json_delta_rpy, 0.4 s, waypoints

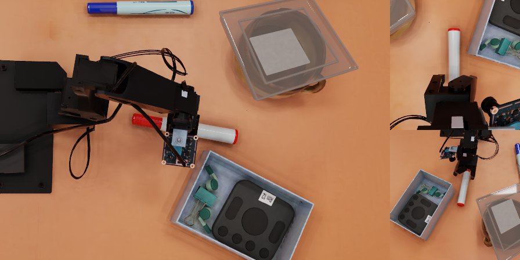R 105 -24 37, 19 -5 -98, -21 -98 1, 34. Camera -23 -113 704, 21 12 -97, 98 -5 20

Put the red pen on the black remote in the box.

{"arm": {"position": {"x": -0.4, "y": -0.2, "z": -22.1}, "rotation": {"roll": 0.0, "pitch": 0.1, "yaw": 0.0}, "grip": 0.46}}
